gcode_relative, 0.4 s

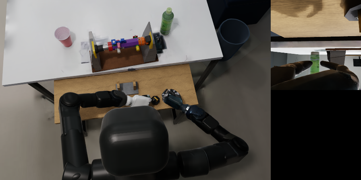R 390 -225 51, 86 -8 -50, 9 100 -1, 15, tips -20 100 155, -25 139 169, -25 101 110, -42 106 103, -57 111 98. L 345 -79 -14, 35 -23 -91, -57 -82 -1, 34, tips 7 90 165, 4 138 181, 26 102 112, 42 102 104, 58 110 101. Camera 7 -12 1219, 32 -2 -95, -11 -99 -1

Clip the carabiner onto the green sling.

T1 G91 G1 X0.0 Y0.0 Z0.0 A0.0 B0.0 C0.0 S20.0
T2 G91 G1 X-0.9 Y-8.4 Z-6.2 A0.0 B0.2 C0.3 S31.6
